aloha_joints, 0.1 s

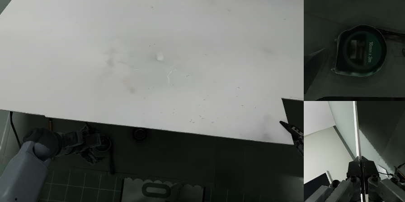R joints -154 36 66 118 144 -29 -25, 264 -309 393, 76 56 -33, -45 9 -89, 4. L joints 63 -51 0 -72 15 -1 52, 308 222 17, 7 -49 -87, -99 -14 0, 101. Camera 138 49 1199, 26 -2 -96, -9 -100 0
[1.094, -0.883, -0.008, -1.262, 0.255, -0.020, 0.908, 1.00, -2.683, 0.622, 1.160, 2.055, 2.511, -0.513, -0.438, 0.04]

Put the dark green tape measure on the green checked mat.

[1.090, -0.887, -0.005, -1.255, 0.256, -0.023, 0.908, 0.59, -2.683, 0.622, 1.160, 2.055, 2.511, -0.513, -0.438, 0.00]
